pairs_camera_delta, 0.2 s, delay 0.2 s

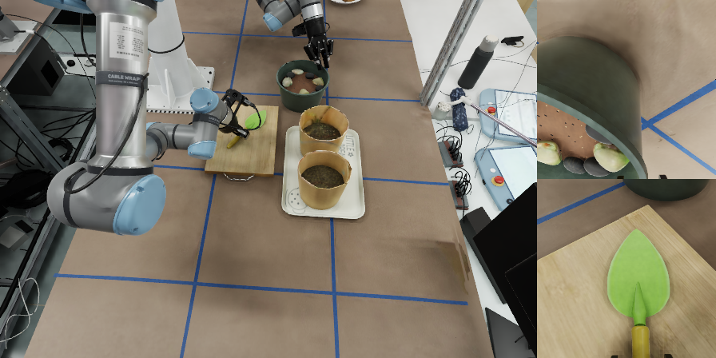R -102 -166 1287, 28 18 94, 80 50 -33, 42. L 212 -438 1376, 25 93 27, 80 -35 48, 34. Camera 1010, -1 -56 -83

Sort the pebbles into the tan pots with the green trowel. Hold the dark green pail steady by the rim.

R: position x=+0 y=+2 z=+2 grip=-1 | L: position x=+0 y=+1 z=+2 rotation rx=-0.1 ry=-0.1 rz=+0.0 grip=-1
